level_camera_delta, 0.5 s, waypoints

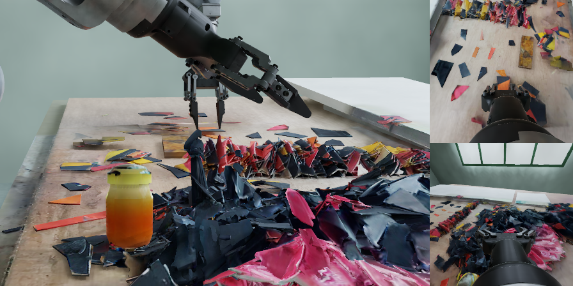R 76 115 777, 75 58 33, 40 0 -92, 102. L -10 265 1523, 9 94 -33, -96 -1 -27, 46. Camera 284, 0 20 98, 100 -1 0

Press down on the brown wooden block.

L502478499500500499496
